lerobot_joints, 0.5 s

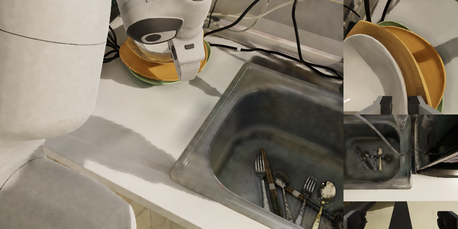R joints -1 -43 -1 -156 0 116 44, 330 -260 354, 5 1 -100, -2 -100 -1, 78. L joints 3 30 14 -123 58 172 47, 589 389 89, 32 32 -89, -62 -64 -45, 17. Camera -117 7 733, 59 32 -74, 49 -87 1
{"right_j1.pos": -0.9, "right_j2.pos": -43.3, "right_j3.pos": -0.9, "right_j4.pos": -155.9, "right_j5.pos": 0.1, "right_j6.pos": 115.8, "right_j7.pos": 44.5, "right_grip.pos": 100, "left_j1.pos": 3.4, "left_j2.pos": 30.4, "left_j3.pos": 13.8, "left_j4.pos": -123.2, "left_j5.pos": 57.7, "left_j6.pos": 172.2, "left_j7.pos": 46.6, "left_grip.pos": 21}

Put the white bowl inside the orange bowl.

{"right_j1.pos": -0.9, "right_j2.pos": -43.3, "right_j3.pos": -0.9, "right_j4.pos": -155.9, "right_j5.pos": 0.1, "right_j6.pos": 115.8, "right_j7.pos": 44.5, "right_grip.pos": 100, "left_j1.pos": 2.3, "left_j2.pos": 30.2, "left_j3.pos": 14.6, "left_j4.pos": -123.2, "left_j5.pos": 59.1, "left_j6.pos": 171.7, "left_j7.pos": 45.3, "left_grip.pos": 17}
